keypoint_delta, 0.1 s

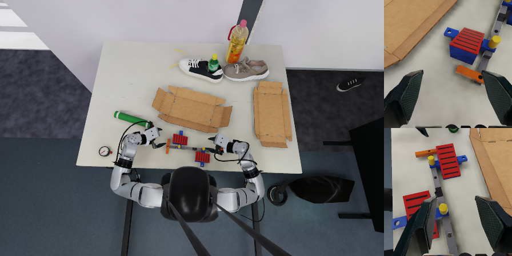R 96 906 231, -82 50 28, 33 2 95, 45. L -134 936 274, 73 61 30, 32 7 -94, 71. Camera 1000, 2 95 33, 100 -2 0

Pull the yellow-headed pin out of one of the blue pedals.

R476497504502498492490499479 L505496508493506488507508483
